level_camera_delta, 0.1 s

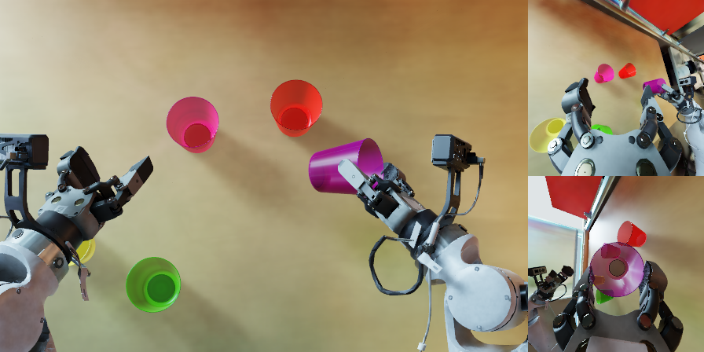R 129 1014 223, -58 37 73, 57 82 3, 81. L -180 928 212, 44 45 77, 82 -55 -15, 85. Camera 1174, 0 98 21, 100 0 0

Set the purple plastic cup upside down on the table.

R456486498503495528459 L533510498497502470499
